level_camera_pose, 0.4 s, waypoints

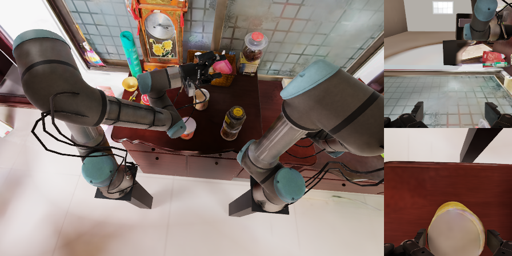R 529 964 470, 0 100 0, -100 0 8, 87. L 131 571 561, 95 0 30, 0 100 0, 87. Camera 957, 2 89 46, 100 -2 0
R632741367500600500400500508087 L533643390595500530500600500087

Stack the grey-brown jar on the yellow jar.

R632725367500600500400500508088 L533643390595501530499600500088
